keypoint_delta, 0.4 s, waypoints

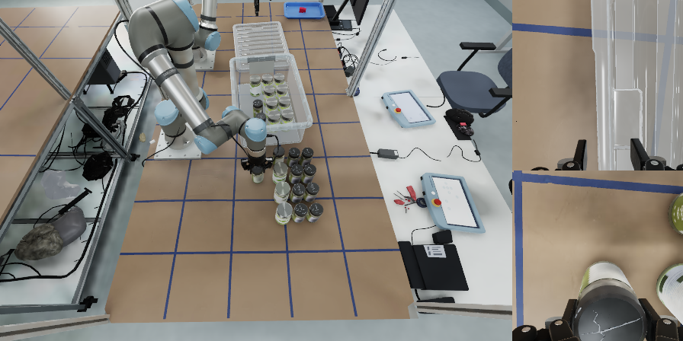R -8 910 516, 1 100 0, 100 0 7, 58. L -10 900 1934, 0 100 -1, 10 -1 -99, 44. Camera 997, -1 87 50, 100 2 0

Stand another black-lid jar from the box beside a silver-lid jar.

R500500500484501499516500501 L500500500500500495500500504
